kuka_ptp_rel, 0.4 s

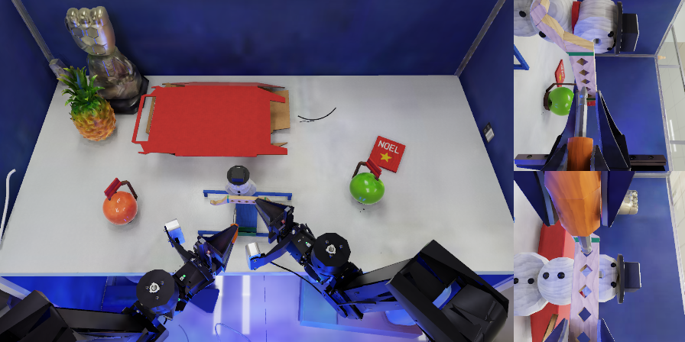R joints 37 102 27 76 -2 -90, 353 -39 139, 78 62 -3, 3 2 100, 18. L joints -45 96 20 76 -2 -88, 296 22 142, 73 -68 -3, 3 -1 100, 15. Camera 4 -4 846, 52 -4 -85, -7 -100 0

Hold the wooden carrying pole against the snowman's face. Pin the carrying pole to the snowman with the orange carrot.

R: PTP_REL {A1 -0.51, A2 0.05, A3 0.82, A4 -1.04, A5 -0.70, A6 -0.11}
R: GRIP(0.0)
L: PTP_REL {A1 0.54, A2 0.36, A3 0.92, A4 -0.83, A5 0.59, A6 0.24}
L: GRIP(0.0)
